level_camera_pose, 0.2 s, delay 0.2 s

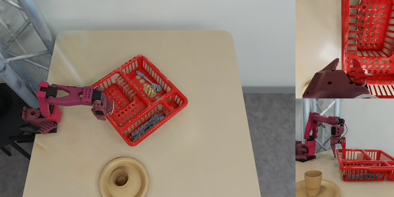R -148 840 347, 2 100 -2, 77 0 64, 30. Camera 912, -1 90 44, 100 1 0
R463710337502600498577500564030

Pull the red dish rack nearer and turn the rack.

R464712338503600498577499564000
